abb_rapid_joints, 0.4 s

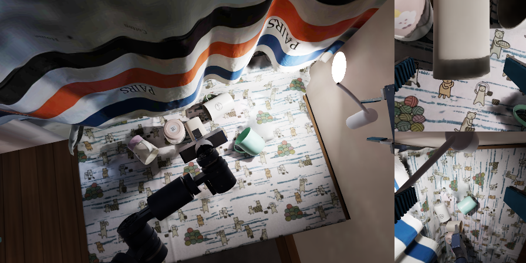R joints -87 -108 -109 108 -157 -66 -115, 380 -393 416, 29 0 -96, -96 1 -29, 91. L joints -127 -120 156 -56 -4 87 -85, 498 17 76, 37 -3 -93, 24 -96 13, 92. Camera 298 76 1028, 24 -5 -97, -22 -98 0
T_ROB_R: MoveAbsJ [-87.1,-107.7,-109.2,108.4,-157.0,-65.7,-115.2], vmax, fine, tool0;
T_ROB_R: g_MoveTo 91.4;
T_ROB_L: MoveAbsJ [-127.1,-119.6,155.8,-56.0,-3.7,87.2,-85.0], vmax, fine, tool0;
T_ROB_L: g_MoveTo 91.6;

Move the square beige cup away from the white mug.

T_ROB_R: MoveAbsJ [-86.9,-107.7,-109.3,109.0,-157.0,-65.4,-115.4], vmax, fine, tool0;
T_ROB_L: MoveAbsJ [-126.7,-120.4,155.4,-51.1,-2.9,82.7,-84.7], vmax, fine, tool0;
